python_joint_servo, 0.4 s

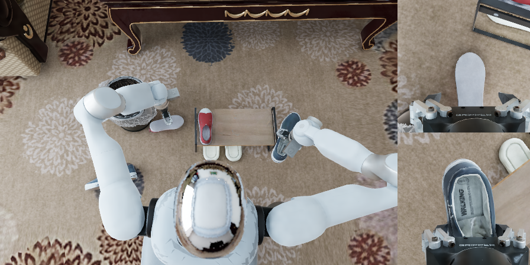R joints 47 21 -113 108 -28 5 -42, 370 -388 244, 20 -5 -98, 58 81 8, 80. L joints -32 -64 114 -70 -74 29 23, 516 183 144, 2 -6 -100, -94 -35 0, 100. Camera -4 26 1546, 30 0 -96, 2 -100 1
right.servo_j([0.820, 0.360, -1.964, 1.890, -0.482, 0.082, -0.730])
right.gripper.move(0.080)
left.servo_j([-0.567, -1.117, 1.988, -1.218, -1.297, 0.506, 0.409])
left.gripper.move(0.100)

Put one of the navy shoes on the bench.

right.servo_j([0.765, 0.575, -1.905, 1.816, -0.724, 0.308, -0.544])
right.gripper.move(0.041)
left.servo_j([-0.589, -1.146, 2.052, -1.222, -1.351, 0.472, 0.395])
left.gripper.move(0.101)
